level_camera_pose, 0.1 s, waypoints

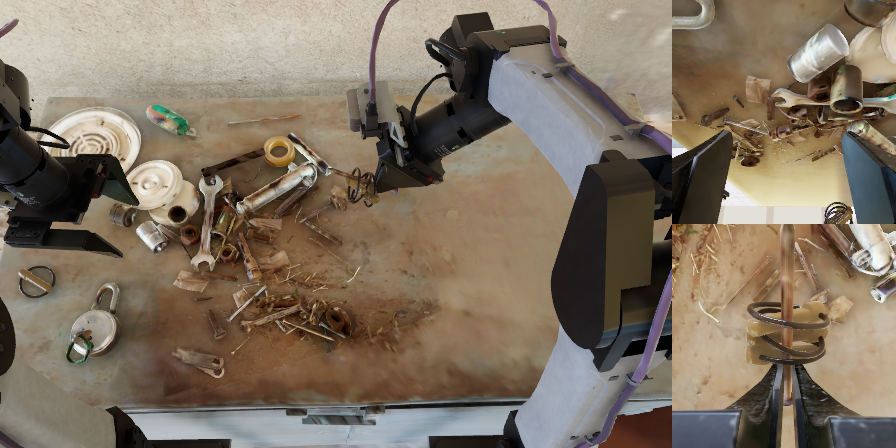R 61 578 342, -75 66 -10, -12 1 99, 5. L -284 591 284, 14 99 -3, 11 2 99, 72. Camera 692, 0 90 44, 100 0 0
R515644335425566490488501599005 L429648321514599497511502599072

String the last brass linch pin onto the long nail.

R515644336425565491489500599000 L419650317506600500515499599072
